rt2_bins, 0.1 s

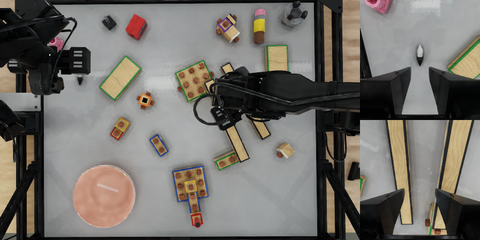R 38 -172 78, 0 0 -100, -46 89 0, 44. L 148 305 98, 1 0 -100, -3 -100 0, 23. Camera -5 -6 716, 1 1 -100, -1 -100 -1

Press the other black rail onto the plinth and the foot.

0 131 125 126 128 128 128 108 128 128 128 128 128 128 177
